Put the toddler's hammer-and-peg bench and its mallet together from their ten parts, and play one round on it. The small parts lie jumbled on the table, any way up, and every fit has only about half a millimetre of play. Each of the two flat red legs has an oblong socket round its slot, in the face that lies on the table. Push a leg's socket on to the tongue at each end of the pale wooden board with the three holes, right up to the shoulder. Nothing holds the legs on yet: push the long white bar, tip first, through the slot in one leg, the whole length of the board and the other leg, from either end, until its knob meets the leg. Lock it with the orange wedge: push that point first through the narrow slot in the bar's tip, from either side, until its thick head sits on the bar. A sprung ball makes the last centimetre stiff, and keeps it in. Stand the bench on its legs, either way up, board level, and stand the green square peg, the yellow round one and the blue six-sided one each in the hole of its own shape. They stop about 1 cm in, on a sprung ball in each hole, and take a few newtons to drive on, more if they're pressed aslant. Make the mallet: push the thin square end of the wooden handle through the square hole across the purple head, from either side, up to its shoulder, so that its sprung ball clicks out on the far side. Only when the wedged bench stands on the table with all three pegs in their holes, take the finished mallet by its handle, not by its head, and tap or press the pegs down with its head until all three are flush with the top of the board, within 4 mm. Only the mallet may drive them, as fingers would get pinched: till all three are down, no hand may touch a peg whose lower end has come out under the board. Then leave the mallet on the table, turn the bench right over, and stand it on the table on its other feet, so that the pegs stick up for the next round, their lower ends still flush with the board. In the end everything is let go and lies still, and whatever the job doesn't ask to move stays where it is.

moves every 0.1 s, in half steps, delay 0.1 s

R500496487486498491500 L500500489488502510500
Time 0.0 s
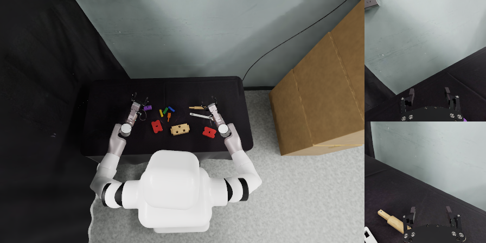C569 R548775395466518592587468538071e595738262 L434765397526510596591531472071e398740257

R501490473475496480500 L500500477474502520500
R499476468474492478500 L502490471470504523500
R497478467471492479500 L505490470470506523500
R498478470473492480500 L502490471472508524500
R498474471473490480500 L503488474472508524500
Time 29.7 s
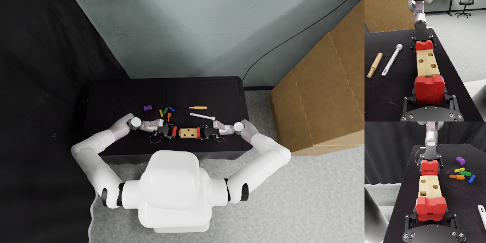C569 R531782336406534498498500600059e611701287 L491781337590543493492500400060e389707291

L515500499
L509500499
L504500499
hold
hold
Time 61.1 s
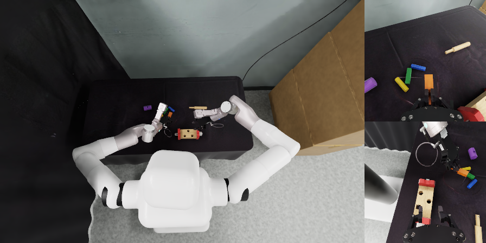C569 R520758342433573485478500597037e611684293 L480777361539567563589490456005e386711285

R458470515499490504500 L497492490506512494496
R449466518499486504500 L504488484510516491496
R434456523501484504500 L496488482510518491496
R458472515501492504500 L498496487506512496496
R456476516501490504500 L496496488506510496496
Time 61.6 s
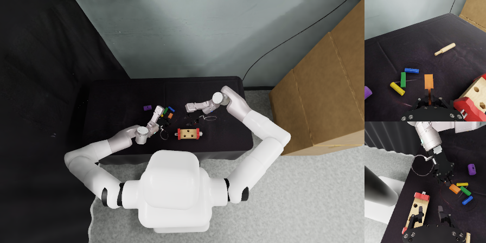C569 R509750346433571478468499595037e602683302 L480774359550560562582489444005e381707279

R444476520498486506500 L502488484510516491496
R428468523497484508500 L496488482512518491496
R455480518499490504500 L496498488506510494496
R454502504501492503500 L497494484509514493496
R447514500501494504500 L501486479514520490496
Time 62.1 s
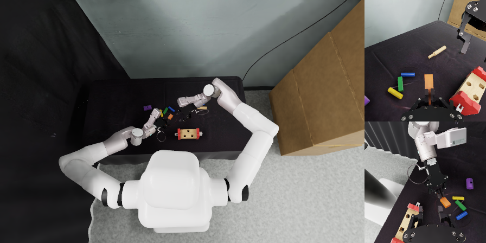C569 R498746350433568471459499591037e592683310 L481769355564550559572489432005e378705275

R451514495499494504500 L493494483510514491496
R477506498 L496492482512516490496
R491498501 L498484476517524487496
R496498501e494484504 L496486477517522487496
R496498499e494482504 L494490481517516489496
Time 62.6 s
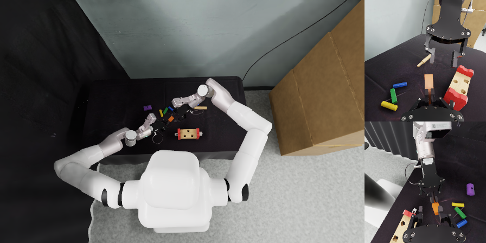C569 R491748349433567468457499590037e587684313 L481764350579533552557493418005e376704271

L496492482512514490496
L496500488506508494496
L496500492506506496496
L500496487508508495496
L500494487509510493496
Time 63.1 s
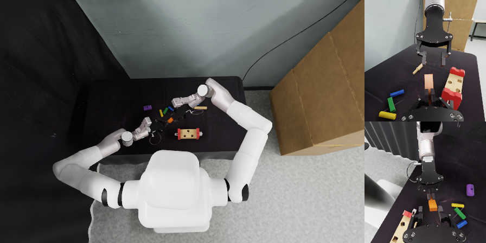C569 R491748349433567468456499590037e587682313 L481761348585523547549498413005e375704270

L501496485509510493496
Re495482502 L500496489508508495496
Re495484502 L501500492503504497496
L501504496
L504504495
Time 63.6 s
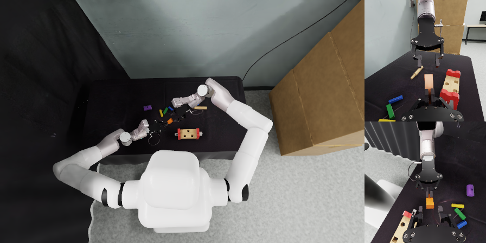C569 R491748349433567469456499590037e586681313 L480760346588517544545501411005e375704269

L503502497
L503502497
L503502497
L501502496
hold
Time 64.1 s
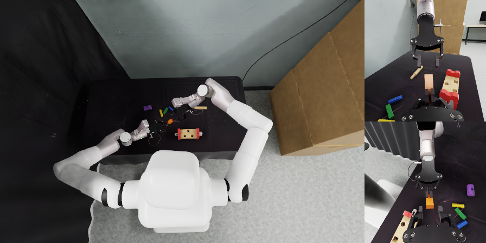C569 R491748349433567468456499590037e586681314 L481760346588517544545501410005e375705269

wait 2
R489512494
R481522489
R482524485
R487520489
R488518491
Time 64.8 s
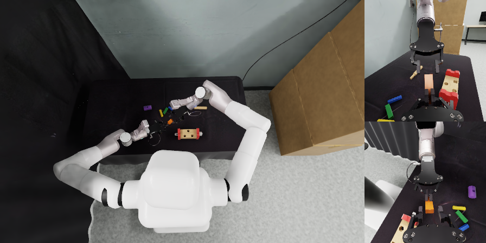C569 R488751348433567469457498590037e585682314 L481760345588517544544501410005e375705269

R488516491
R492514493
R491512495
R491512495
R491512495
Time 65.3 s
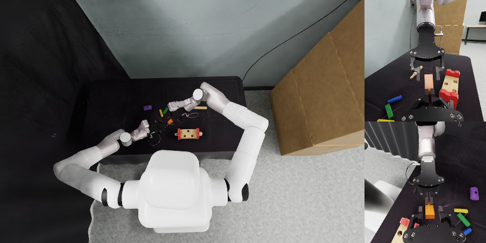C569 R485754346433567468456499590037e583683315 L481760345588517544544501410005e375705269

R497510497
R499508497
R501506498500500500463
R501504498500500500463e495492502
R501502498500500500475e495492502
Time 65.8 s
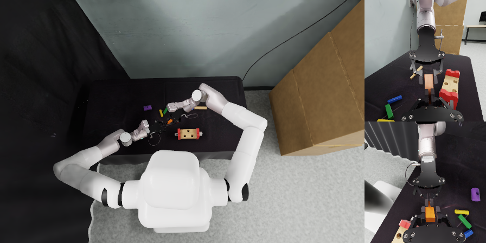C569 R484755346432566468456499590019e583684315 L481760345588517544545501410005e375705269

R502502501501500498482
R501502503500500500482
R502502501500500500482
R502500501
R500500500
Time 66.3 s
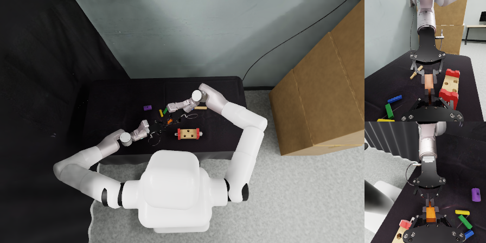C569 R484755346433567468456499590019e582683315 L481760345588517544544501410005e375705269

hold
hold
hold
L500500500500500500516
L500500500500500500516
L500500500500500500513
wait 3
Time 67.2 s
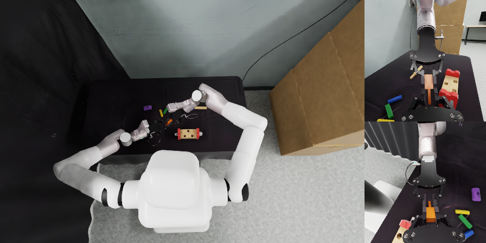C569 R484756346433567468456499590019e582683315 L481760345588517544544501410019e375704268

hold
L474494489
L448490475
L446494478
L443498486
L434498489
L427502495
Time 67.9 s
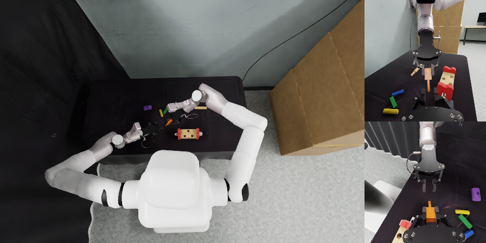C569 R484756346433567468456499590019e582682315 L468758341589516543544501410019e372699262

R503504497499502491490 L428504499
R505508493497504480490 L425502501
R503508491496502477490 L425504502
R504508489497502478490 L425502502
R505510491497506478490 L425502502
